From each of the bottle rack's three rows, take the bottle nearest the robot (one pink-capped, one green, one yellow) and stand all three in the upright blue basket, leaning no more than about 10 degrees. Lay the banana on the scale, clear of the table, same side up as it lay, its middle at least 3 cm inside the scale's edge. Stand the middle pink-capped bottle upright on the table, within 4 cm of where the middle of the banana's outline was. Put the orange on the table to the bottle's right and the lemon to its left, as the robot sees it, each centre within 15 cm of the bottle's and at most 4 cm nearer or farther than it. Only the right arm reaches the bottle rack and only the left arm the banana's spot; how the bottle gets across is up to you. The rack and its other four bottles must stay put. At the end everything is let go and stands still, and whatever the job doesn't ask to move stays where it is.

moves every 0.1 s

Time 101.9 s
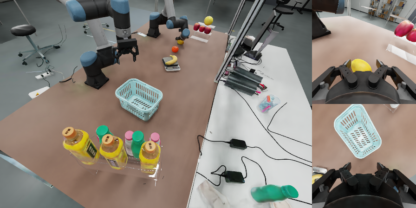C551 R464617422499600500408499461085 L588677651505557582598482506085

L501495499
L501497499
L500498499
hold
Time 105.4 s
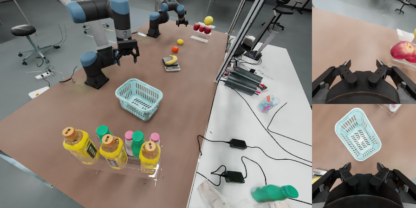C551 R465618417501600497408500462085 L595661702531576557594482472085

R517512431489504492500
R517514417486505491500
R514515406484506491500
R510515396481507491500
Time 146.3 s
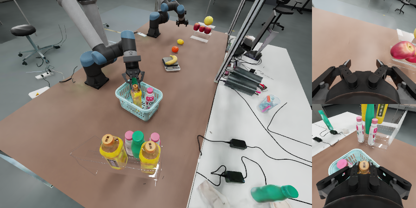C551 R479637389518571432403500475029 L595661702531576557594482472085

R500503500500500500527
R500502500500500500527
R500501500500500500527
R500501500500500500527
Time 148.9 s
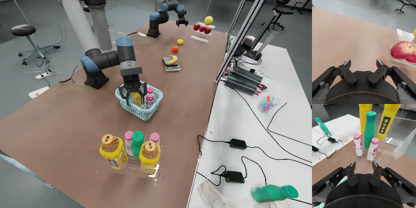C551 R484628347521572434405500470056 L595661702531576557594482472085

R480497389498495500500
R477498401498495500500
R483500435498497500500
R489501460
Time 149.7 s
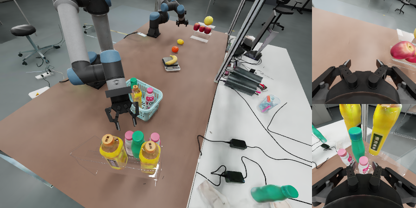C551 R477627319524571433406500466056 L595661702531576557594482472085

hold
hold
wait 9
R501504496
R503508492
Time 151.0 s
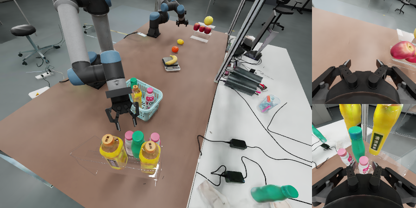C551 R478627319524571433406500466056 L595661702531576557594482472085

R505512489
R506515486
R507517484
R508518483
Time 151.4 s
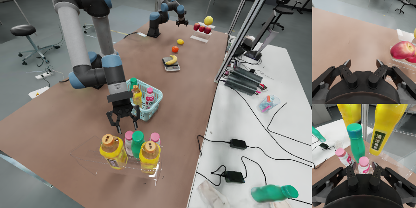C551 R479631316524571434406500466056 L595661702531576557594482472085

R508518482
R506514485
R505510489
R503507492
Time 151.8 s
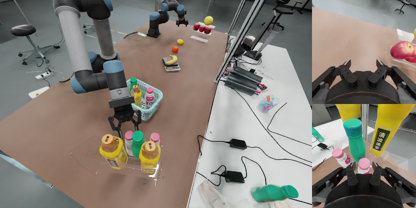C551 R480634313524571434406500466056 L595661702531576557594482472085

R502504494
R502503495
R502502496500500500460
R502502496500500500460
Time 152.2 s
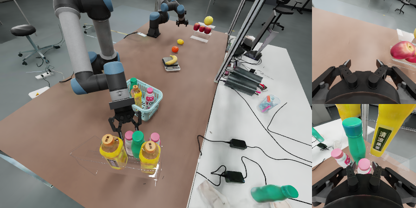C551 R481635313524571434406500466056 L595661702531576557594482472085

R501501496500500500460
R501501497
R501501497500500500460
R501501498500500500464
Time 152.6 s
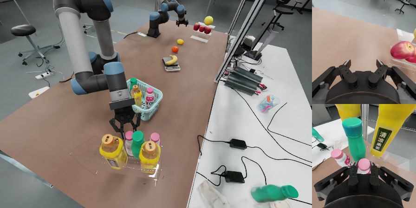C551 R481635312524571434406500466036 L595661702531576557594482472085

R500498501500500500464
R499494505500500500464
R497494511
R496493515
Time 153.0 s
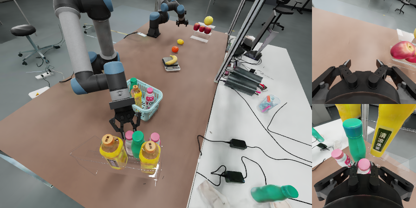C551 R481634313524571434406500466036 L595661702531576557594482472085

R496494518
R496495519
R496496518
R496496517
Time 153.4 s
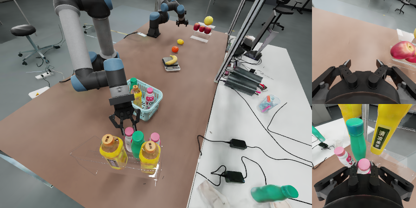C551 R480634317524571434406500466036 L595661702531576557594482472085

R496497516
R497497512
R497494514
R496491516
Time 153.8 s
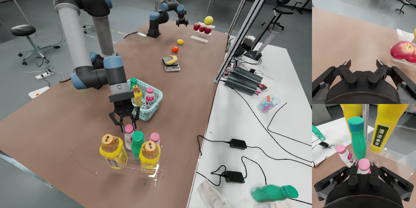C551 R479633320524571434406500466036 L595661702531576557594482472085

R495488518
R495487520
R496489517
R497492513
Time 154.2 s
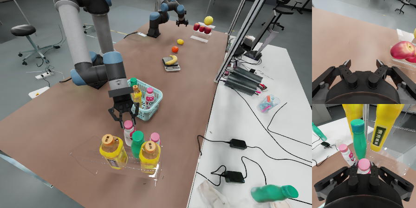C551 R478630324524571434406500466036 L595661702531576557594482472085

R498495509
R498497506
R499498504
R499498503
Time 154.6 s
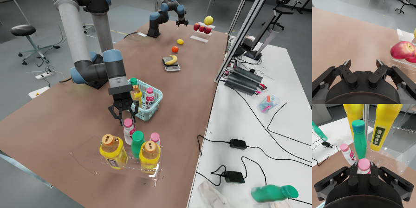C551 R478630325524571434406500466036 L595661702531576557594482472085

hold
hold
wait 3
R505500500500499500490
R518499502500496500490
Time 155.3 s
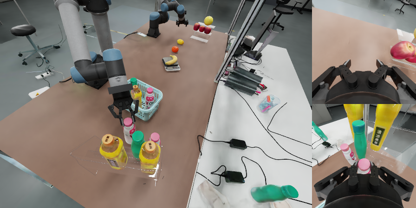C551 R478629326524571434406500466036 L595661702531576557594482472085

R539498507500492500490
R566496514500487500490
R594495525500482500490
R622494539500476500490
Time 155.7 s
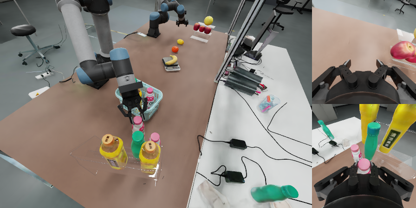C551 R488628328529571435409500459036 L595661702531576557594482472085

R602495535500480500490
R621495550500476500490
R639495570500472500490
R614496560500477500490
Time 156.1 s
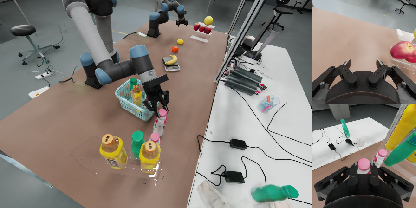C551 R520627340542571443420500440036 L595661702531576557594482472085

R635497585500472500490
R601498567500479500490
R623499598500474501490
R594500578500480501490
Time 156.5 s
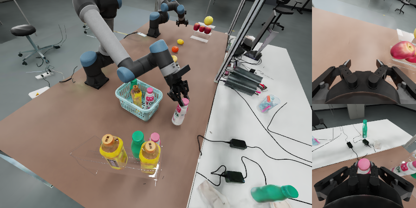C551 R549626359553571453434500425036 L595661702531576557594482472085

R618500615500473501490
R590501592501479500490
R612502634501472500490
R585502607501478500490
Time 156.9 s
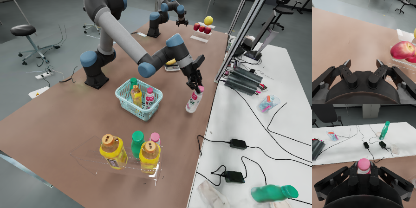C551 R573625384561571465450500414036 L595661702531576557594482472085

R562502582500483500490
R576503622500477500490
R558503597500482500490
R578505655500474500490
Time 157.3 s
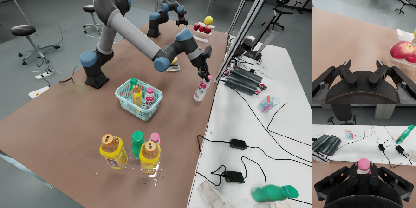C551 R590625410566571475465500406036 L595661702531576557594482472085

R561505627500479500490
R545505598500484500490
R550507642500478500490
R537506613500482500490
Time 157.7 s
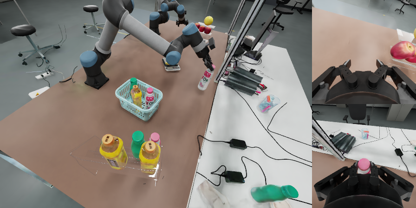C551 R604626440569571487481500402036 L595661702531576557594482472085

R544509674500474500490
R533507641500479500490
R523506608500484500490
R519509651500478500490
